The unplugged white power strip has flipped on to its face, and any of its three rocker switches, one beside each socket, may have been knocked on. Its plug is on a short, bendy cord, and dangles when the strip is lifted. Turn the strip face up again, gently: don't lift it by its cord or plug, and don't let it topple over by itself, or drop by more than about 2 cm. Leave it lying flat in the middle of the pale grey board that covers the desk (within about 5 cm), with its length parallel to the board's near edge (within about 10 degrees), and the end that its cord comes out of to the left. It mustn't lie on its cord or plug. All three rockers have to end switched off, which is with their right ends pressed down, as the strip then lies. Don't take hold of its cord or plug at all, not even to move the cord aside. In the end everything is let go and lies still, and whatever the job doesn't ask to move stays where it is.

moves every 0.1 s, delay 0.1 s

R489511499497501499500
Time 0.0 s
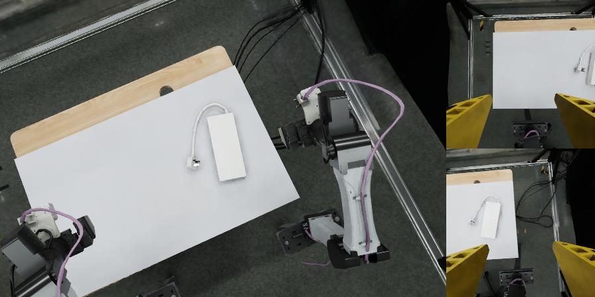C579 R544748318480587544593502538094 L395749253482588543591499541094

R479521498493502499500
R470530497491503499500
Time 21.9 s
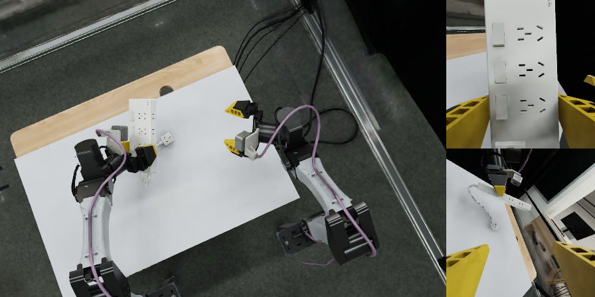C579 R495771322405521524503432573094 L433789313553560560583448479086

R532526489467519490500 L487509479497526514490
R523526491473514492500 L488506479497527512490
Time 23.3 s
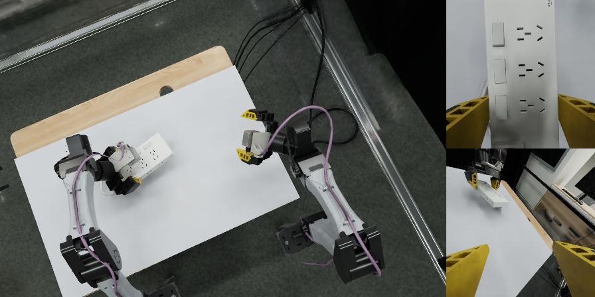C579 R505777318413539531513458590094 L423810296550585515554483417086

L515509480509515515490
L509506486506510510490
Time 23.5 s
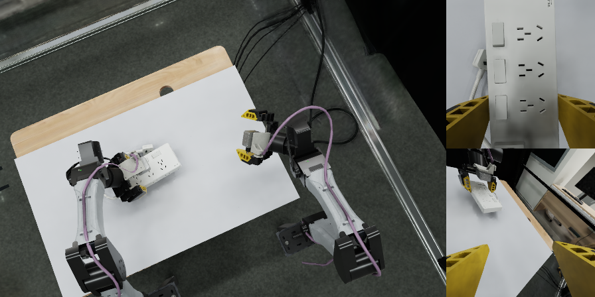C579 R505777318413539531513458590094 L426813292543589515547492412086

L507509488503505504490
L507508490
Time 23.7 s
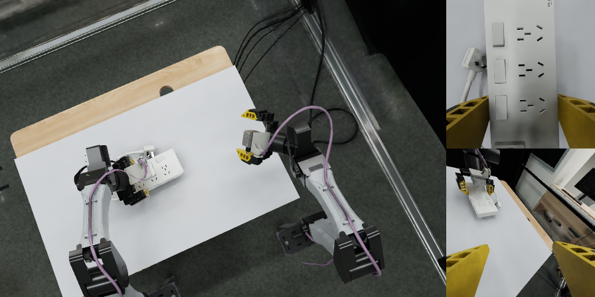C579 R505777319413539532513457589094 L427816291537591516542499409086

L509507489
L509500490499501497490
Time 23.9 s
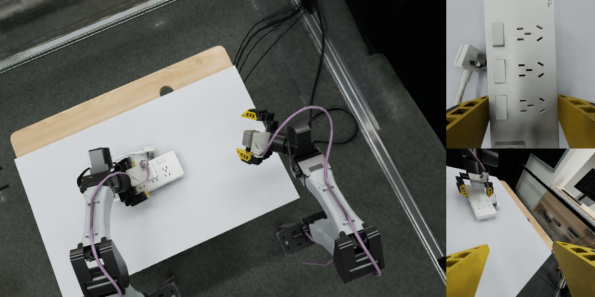C579 R505777319413538532513457589094 L427819290536592517542501409086

L510498490499501497490
L510498490498501496490
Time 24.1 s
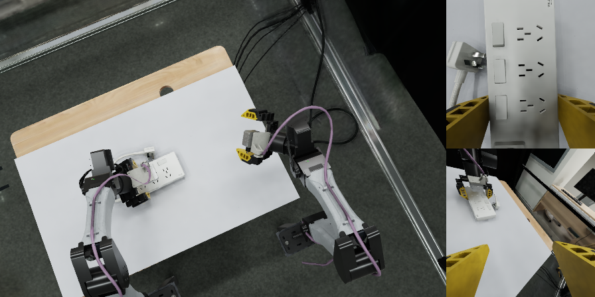C579 R505777319413538532513457589094 L427821290535592518541502409086

L511500488497500496490
L511500487496500496490
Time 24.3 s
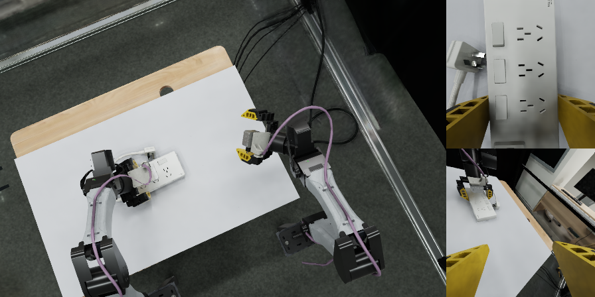C579 R505777319413538532513457589094 L428822290535592519541504409086

L511502485495500496490
L511504485495500496490
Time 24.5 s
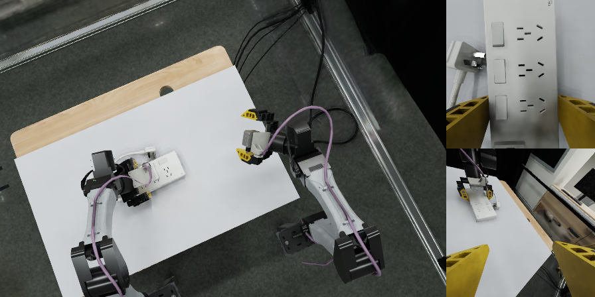C579 R505777319413538532513457589094 L428823291535591521541505409086

L511505484494500496490
L511505482493500496490
